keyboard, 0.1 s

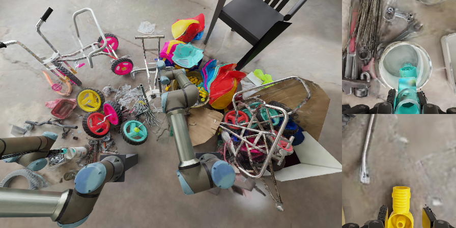R -45 1198 609, 10 99 -9, -92 13 37, 42. L -900 1041 -69, 0 100 0, -99 0 -14, 26. Camera 1290, 1 97 23, 100 -1 0

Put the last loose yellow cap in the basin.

R> d1 f6 s1 L> d1 f3 s5 x26
